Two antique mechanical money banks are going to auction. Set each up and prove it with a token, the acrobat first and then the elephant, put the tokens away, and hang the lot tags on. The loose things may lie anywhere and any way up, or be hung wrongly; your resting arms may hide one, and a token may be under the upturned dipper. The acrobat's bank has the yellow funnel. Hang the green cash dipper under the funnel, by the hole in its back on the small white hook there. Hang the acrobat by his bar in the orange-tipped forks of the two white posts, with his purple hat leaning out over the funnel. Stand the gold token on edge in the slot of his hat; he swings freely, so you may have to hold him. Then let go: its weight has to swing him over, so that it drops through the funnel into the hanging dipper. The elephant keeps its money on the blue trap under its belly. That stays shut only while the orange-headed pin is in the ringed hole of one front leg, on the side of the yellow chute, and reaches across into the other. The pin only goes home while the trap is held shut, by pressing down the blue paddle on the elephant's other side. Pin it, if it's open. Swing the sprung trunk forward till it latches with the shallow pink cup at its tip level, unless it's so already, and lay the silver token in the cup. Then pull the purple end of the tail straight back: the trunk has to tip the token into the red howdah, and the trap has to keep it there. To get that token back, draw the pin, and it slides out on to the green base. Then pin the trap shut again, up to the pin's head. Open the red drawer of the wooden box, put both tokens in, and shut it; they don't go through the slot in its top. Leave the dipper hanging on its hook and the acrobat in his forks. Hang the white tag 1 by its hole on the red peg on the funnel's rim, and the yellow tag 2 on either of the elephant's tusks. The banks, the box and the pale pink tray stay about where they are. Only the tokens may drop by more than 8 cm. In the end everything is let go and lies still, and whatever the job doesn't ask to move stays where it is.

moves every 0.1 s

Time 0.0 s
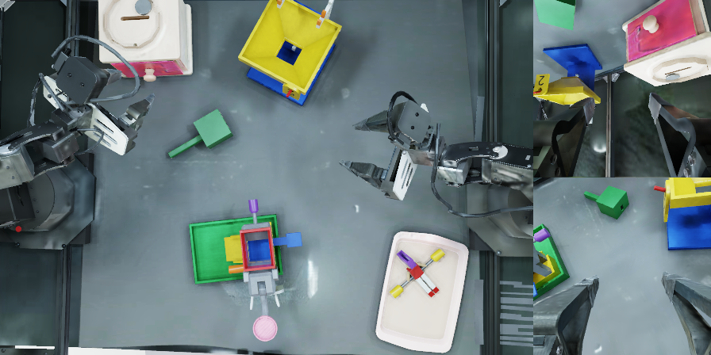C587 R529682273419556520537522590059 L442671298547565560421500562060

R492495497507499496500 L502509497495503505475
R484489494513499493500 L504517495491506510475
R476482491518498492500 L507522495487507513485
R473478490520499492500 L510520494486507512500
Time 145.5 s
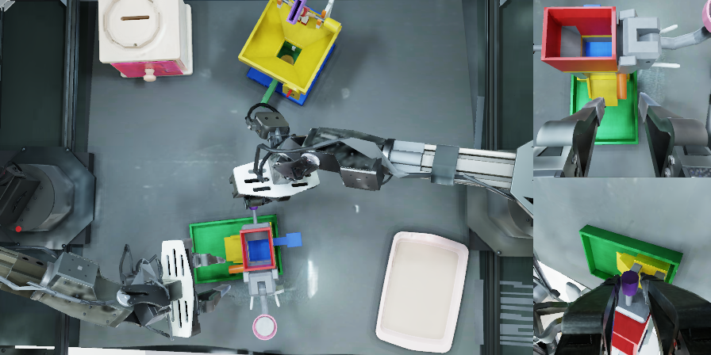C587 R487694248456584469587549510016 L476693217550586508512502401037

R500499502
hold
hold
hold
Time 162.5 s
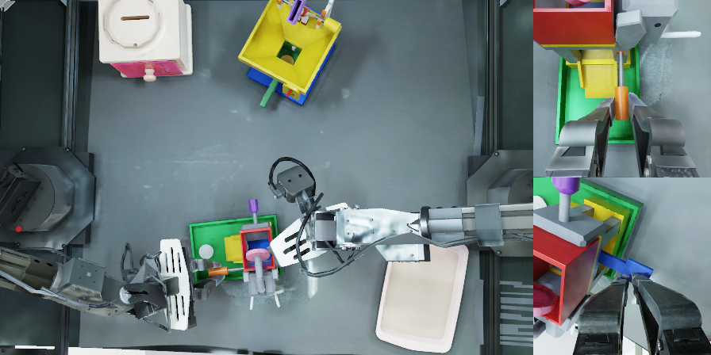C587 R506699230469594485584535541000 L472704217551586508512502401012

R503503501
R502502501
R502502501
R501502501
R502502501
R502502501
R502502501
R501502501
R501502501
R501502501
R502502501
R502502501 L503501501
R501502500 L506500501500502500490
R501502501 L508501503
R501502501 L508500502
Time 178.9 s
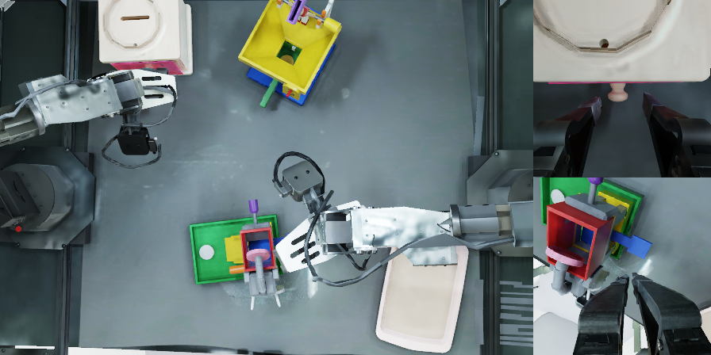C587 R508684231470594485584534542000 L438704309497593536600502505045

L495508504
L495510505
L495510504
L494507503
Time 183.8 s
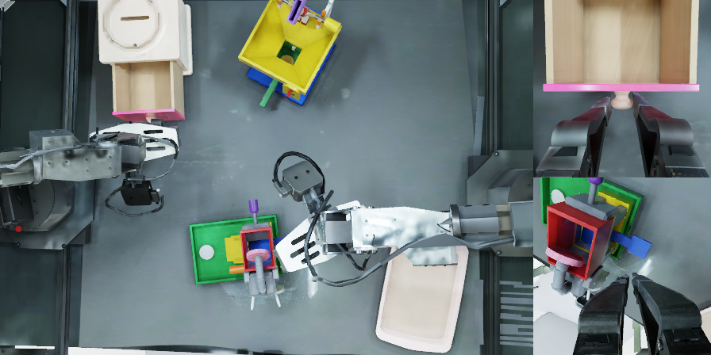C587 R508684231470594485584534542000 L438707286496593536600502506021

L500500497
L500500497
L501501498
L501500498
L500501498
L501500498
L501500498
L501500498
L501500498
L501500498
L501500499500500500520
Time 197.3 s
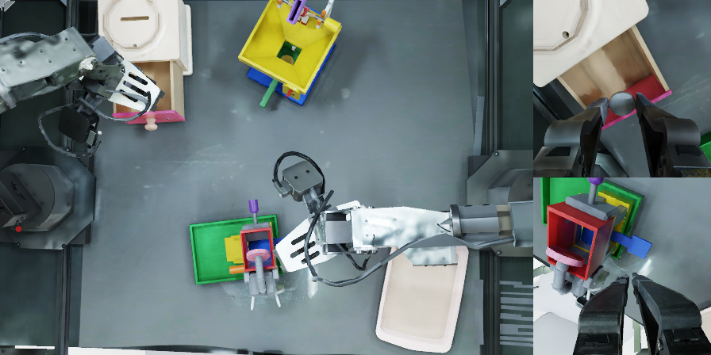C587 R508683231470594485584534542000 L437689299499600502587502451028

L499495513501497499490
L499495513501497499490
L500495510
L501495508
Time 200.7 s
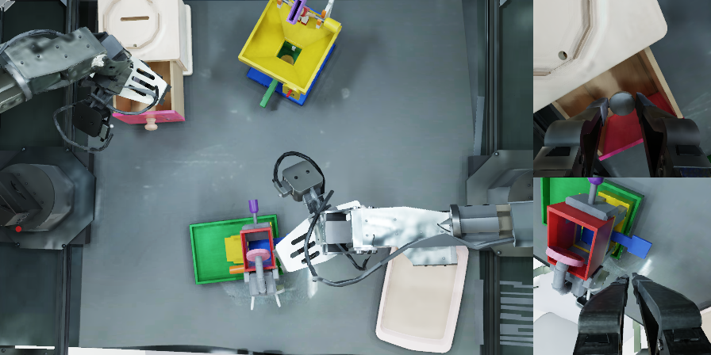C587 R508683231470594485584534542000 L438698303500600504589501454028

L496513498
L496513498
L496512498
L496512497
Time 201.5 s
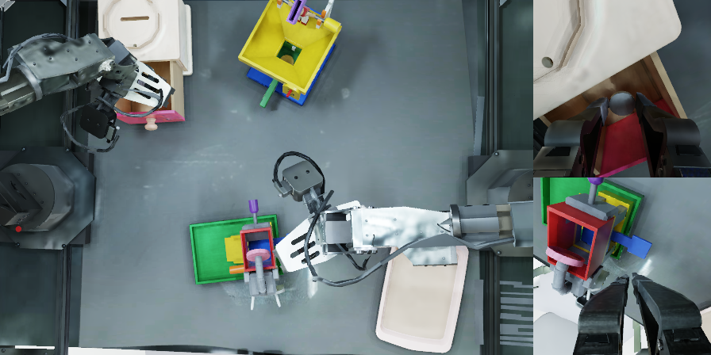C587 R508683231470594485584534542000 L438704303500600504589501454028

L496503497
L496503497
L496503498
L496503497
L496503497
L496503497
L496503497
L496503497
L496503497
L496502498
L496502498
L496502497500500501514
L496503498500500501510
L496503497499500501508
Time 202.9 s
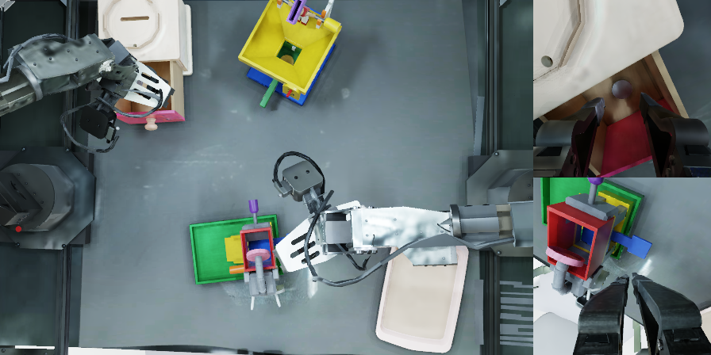C587 R508683231470594485584534542000 L438704303500600504589502454038

L497502498
L497502497
L497502498
L497502498
L497502497
L497502498
L496502497
L497502498
L497502498
L497502498
L496502497
L497502498
L497502498
L497502498
L497502498
L496502497
L497502498
R501500512507499499500 L497487498
R502500523513498499500 L497472498
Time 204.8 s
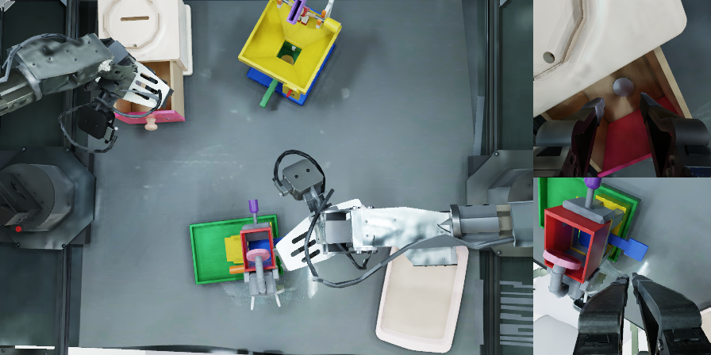C587 R509684233471595489584531544000 L437702302499600503589502454038

R502499522512498499500 L499469499
R501498524513498499500 L501465500502498499500
R501496527515498500500 L502461500502496499500
R500496524513498500500 L502465500502496499500
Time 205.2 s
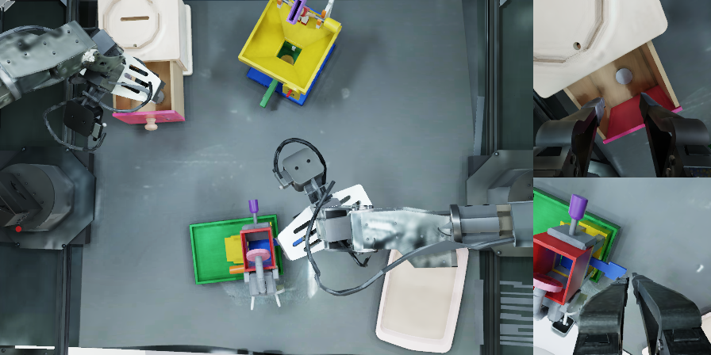C587 R510685242473596503584521550000 L436691302499600503590502456038

R501496528515498500500 L504475497505491497500
R502495532518497499500 L506483495507485496500
R503496538521497499500 L507487493508482495500
R504497539521497499500 L505493491508481495500
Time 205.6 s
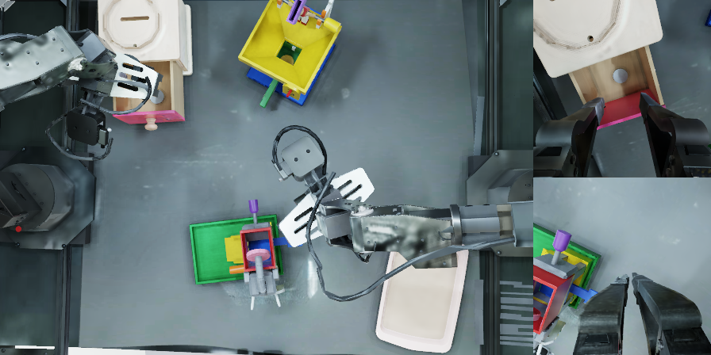C587 R511684253474594523582509556000 L438685301502599511597500475038

R505497539521497499500 L504495490508481495500
R506498539522497498500 L504496490508481495500
R506498540522497497500 L504496491508481495500
R506499540522497497500 L504496491508481496500
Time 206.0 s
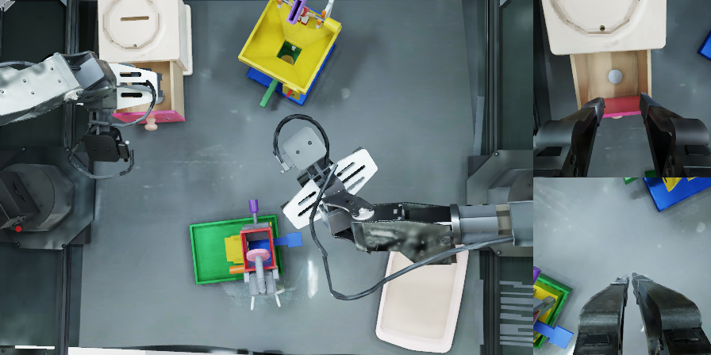C587 R512683266474586545580493560000 L439683299504598521600495502038

R506500539522497497500 L504496491508481496500
R506501540522497497500 L504496491508482496500
R506502541522497497500 L504496492508482495500
R506502541522497497500 L504496491509482495500
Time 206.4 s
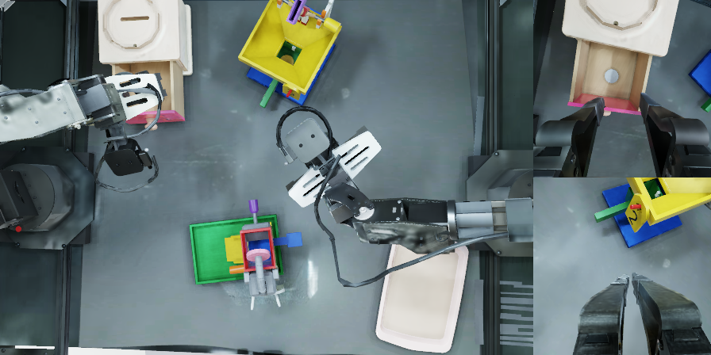C587 R514683279474572564578477558000 L441681297503595531596488526038

R506503540522497497500 L504497492508481496500
R505502539522497496500 L504497492507481497500
R504502525515498497500 L504498493506480497500
R503503513507499498500 L505497494507480496500
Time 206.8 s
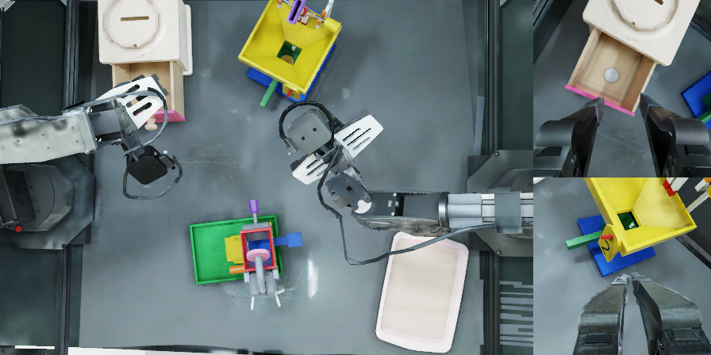C587 R515683290473559576576464555000 L441681294498592539585481550038

R502503504503499498500 L509495495507481494500
R502504502 L511495495507482493500
R502503502 L512495496507481491500
R502504501 L512496496507481491500
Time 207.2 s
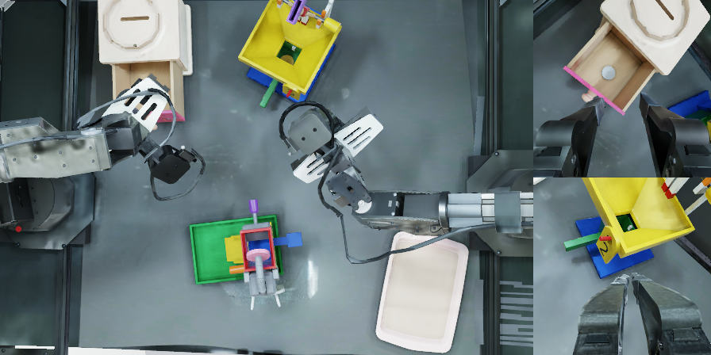C587 R515683290472558577575463555000 L443680293494589545567470568038

R502504501 L514497496507482490500
R501504501 L515497496507483489500
R501504501 L516498496506483488500
R502504501 L517498497506483487500
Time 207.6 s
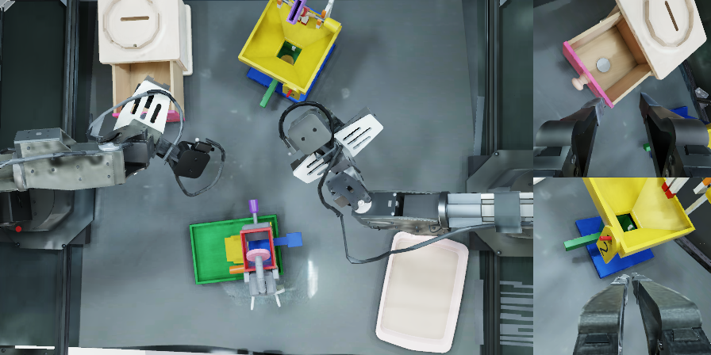C587 R515683290472558577575463555000 L446680292494587549548460578038

R501503501 L518500497506484486500
R502503501 L519500497506485485500
R501503501 L520501497505485484500
R501504501 L521502498505485483500
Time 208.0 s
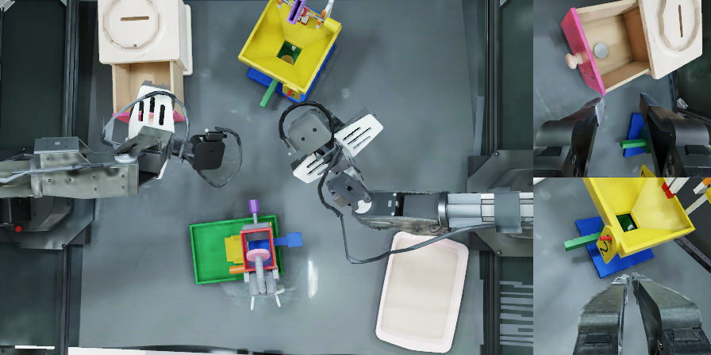C587 R515683290472558577575463555000 L451682291497584553519448583038

R501503501 L522503499504486482500
R501503501 L523504499504487482500
R501503501 L523505499504487481500
R502503501 L523506499503488481500
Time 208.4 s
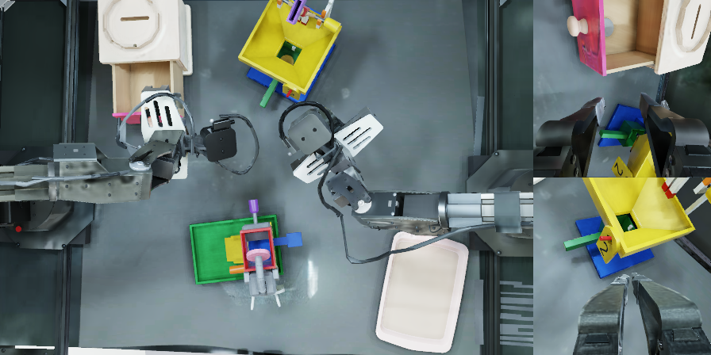C587 R515683290472558577575463555000 L458684292504582557491444582038

R502504501 L524506498502489480500
R501503501 L524508498502489480500
R501503501 L523509498501490480500
R501503501 L522511497501491481500
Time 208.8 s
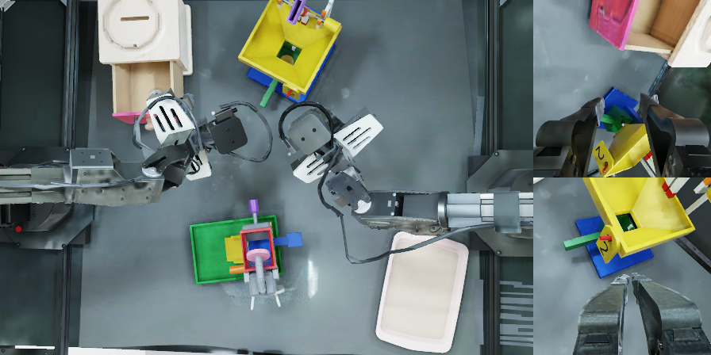C587 R515683290473558577575463555000 L465687292515579559464448578038

R501503501 L521512497500491481500
R501503501 L522512496499492480500
R501502501 L521513497500492480500
R501502501 L522513498501492481500
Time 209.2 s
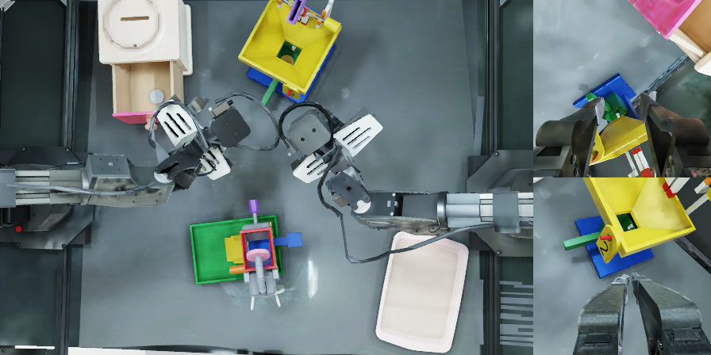C587 R515683290473558577575462555000 L472692292526575562442461571038

R501502501 L515508497502496488500
R501502501 L513506498502497490500
R501502501 L513506498502496489500
R501502501 L513507498502496489500
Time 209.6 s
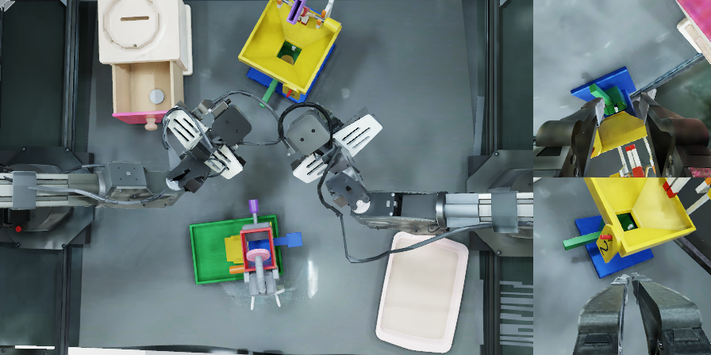C587 R515684290473558577574462555000 L477695293531570565431470566038

L509504497502499493500
L507503497501500494500
L507503497501499493500
L507504497501498493500
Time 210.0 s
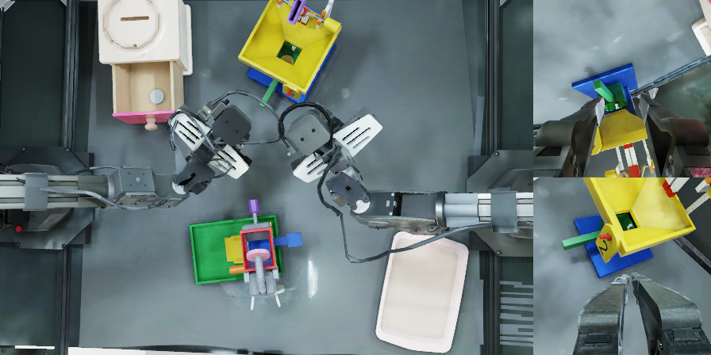C587 R515684290473558577575462554000 L480696293534567566426476563038

L508503497501498493500
L508503497502498493500
L507501497502499495500
L505499497502501497500
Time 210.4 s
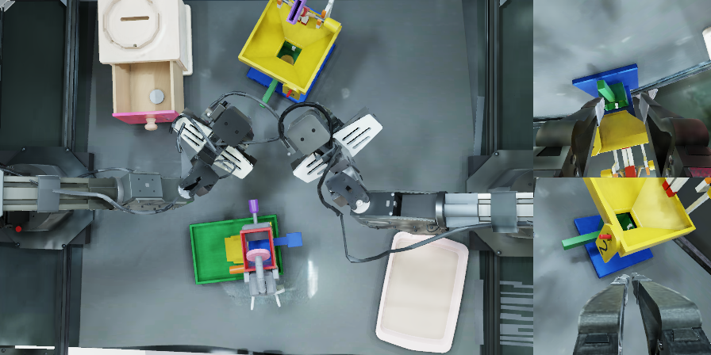C587 R515684290473558577575462554000 L481698293536564568422480560038

L504497497
L503497497
L502497497
L502497496
L502498496
L502498496
L502497497
L502497497
L502497497
L502497497
L502497496
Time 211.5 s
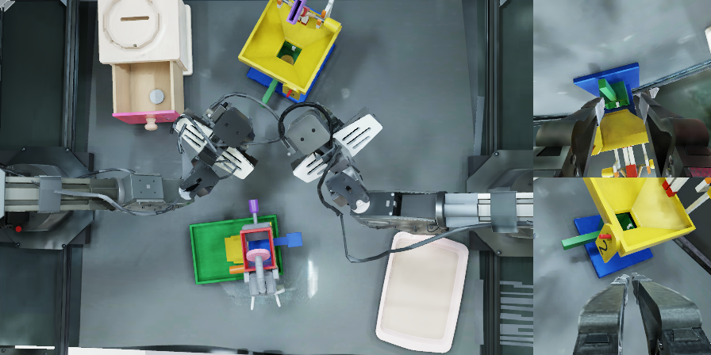C587 R515684291473558577575462554000 L482698293537563568423480560038

L502497497
L501498498
L500498500
L500498500
L500498500
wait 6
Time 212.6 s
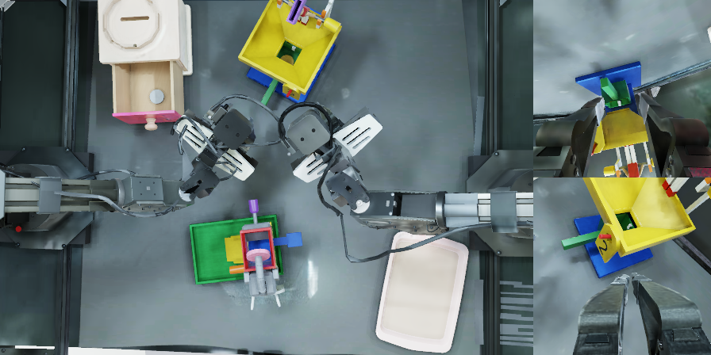C587 R515684291473558577575462554000 L482698292538563568423480561038

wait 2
L505503500500497494500
L510506500500494490500
L511509501501494490500
L508507501501497494500
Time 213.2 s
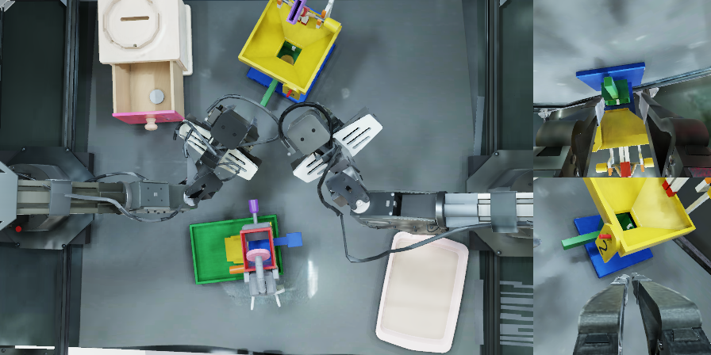C587 R515684291473558577575462554000 L484699292540559571417489555038

L510504501501498495500
L510504501501497494500
L511505501501496493500
L511504500501497493500
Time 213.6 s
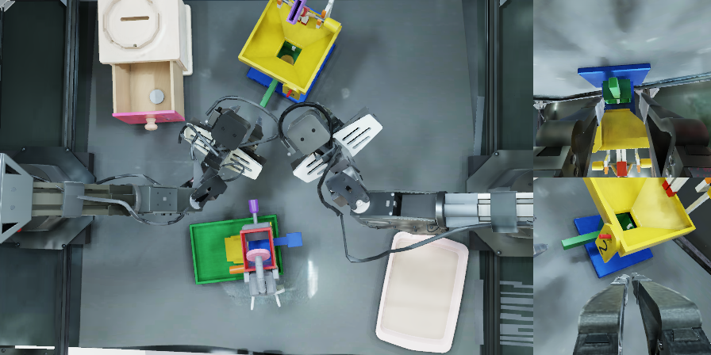C587 R515684291473558577575462554000 L486701293541555573415496552038

L510504501501497493500
L510503501500497495500
L507502500500499497500
L505501500
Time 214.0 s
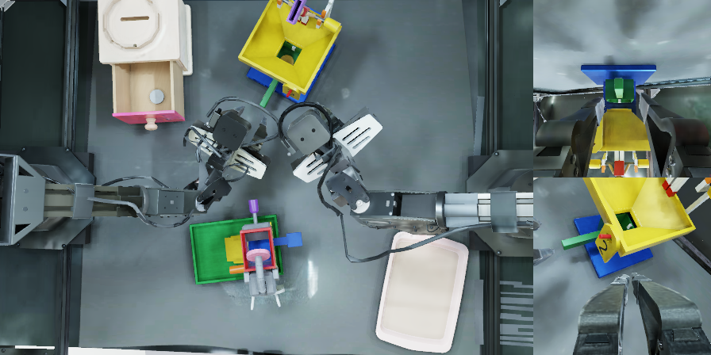C587 R515684291473558577575462554000 L488701293542553574413501549038

L504500500
L503501500
L503501500
L503501500
L503501500
L503501500
L503500500
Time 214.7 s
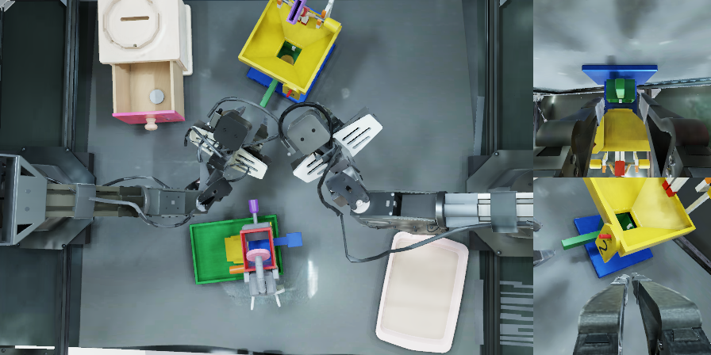C587 R515684291473558577575462554000 L489702293543552574413501550038

hold
hold
hold
hold
L504505509
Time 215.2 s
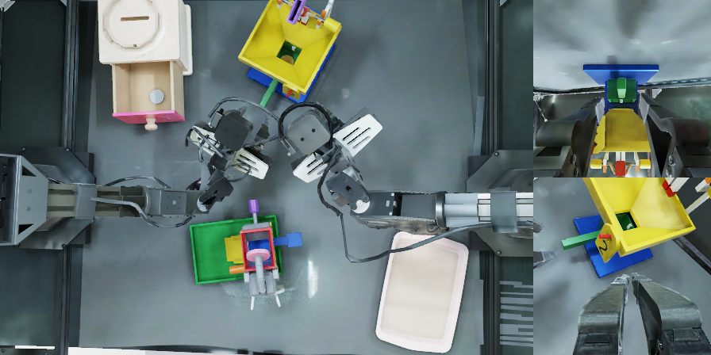C587 R515684291473558577575462554000 L490702293543552574413501550038

L508509516499500500500
L507510520
L505509520
L505508517
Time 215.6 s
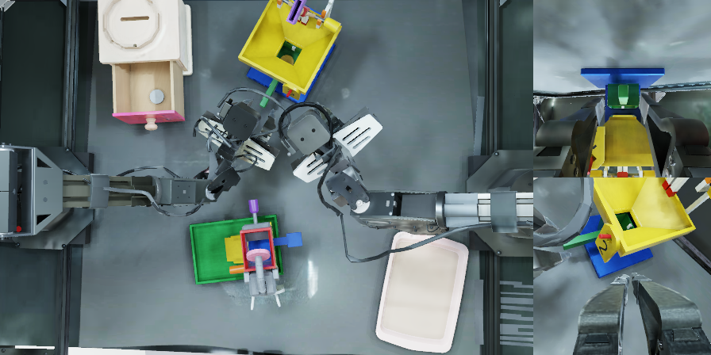C587 R515684291473558577575462554000 L492705297543553573414501551038

L505506514
L503505512
L502503509
L501503510
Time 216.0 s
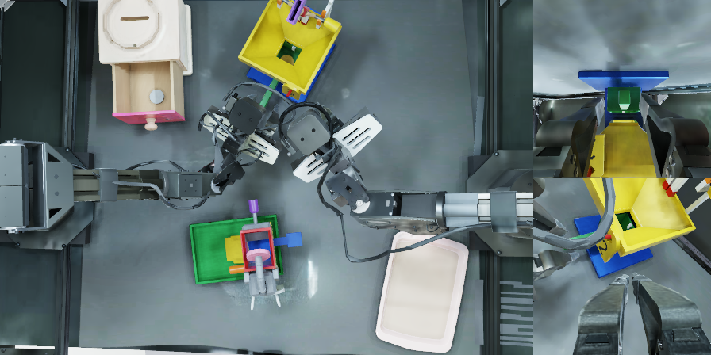C587 R515684291473558577575462554000 L494707300543553573414501551038

L502503510
L501504511
L501503511
L500502509
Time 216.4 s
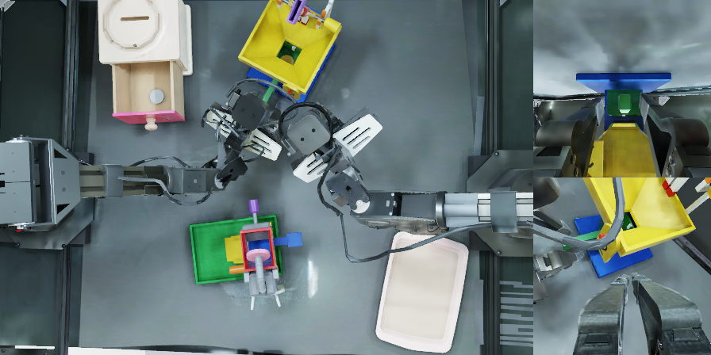C587 R515684291473557577575462554000 L495708302543553573414501551038

L499501506
L499500505
L499500504
L498500504
L498500504
L498499504
L498499504
L498500504
L498500504
L498499504
L498499504
L498499504
L498499503
L499499503
L498500503
L498499503
L498499503
L498500503
L498500503499499499462
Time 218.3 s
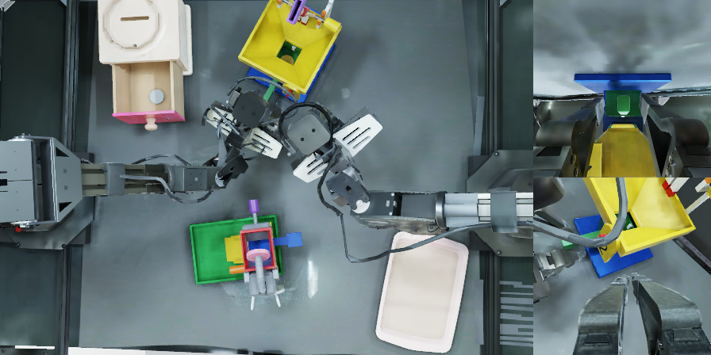C587 R515684291473557577575462554000 L495709303543553573414501550031

L499500503499499499462
L499499502500499500476
L499498501500500500489
L499498501500500500489
L499499501500500500489
hold
L499499501
L499499501
L499499501
L499499501
L499499501
L499499501
L499499501
L500495501498500501490
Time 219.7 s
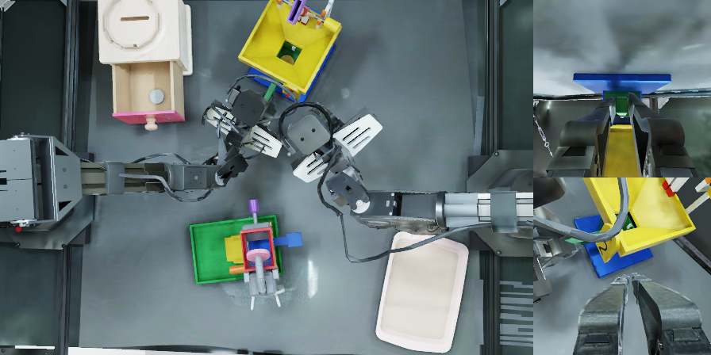C587 R515684291473557577575462554000 L495709303543554573413502550011

L499490500497499502490
L499487500496499503490
L502486499495499502490
L502489500496498500490
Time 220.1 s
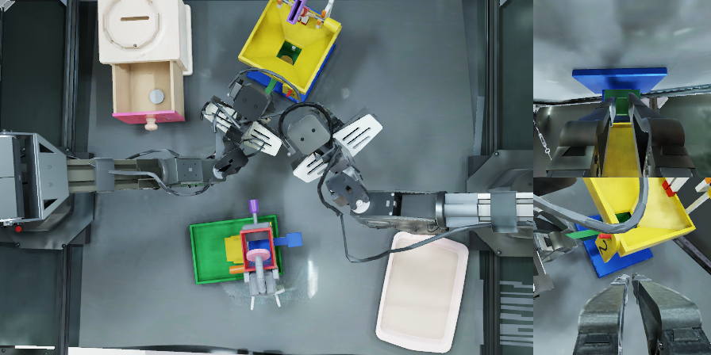C587 R515684291473557577575462554000 L494706303541559570414499551011

L502493499
L502495500
L502496500
L503496500
